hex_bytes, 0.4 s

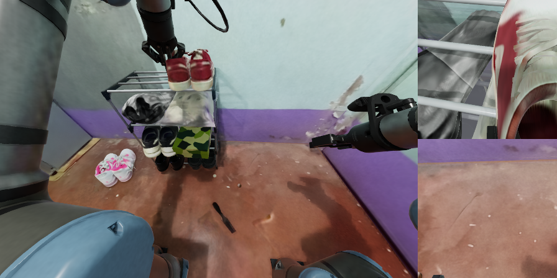R 394 332 267, 4 86 50, 100 1 -8, 87. L -154 128 493, -15 88 45, 99 10 14, 10. Camera 762, -3 72 69, 100 4 0

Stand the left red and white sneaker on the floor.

80080080080080080001981D795725800800800FFF
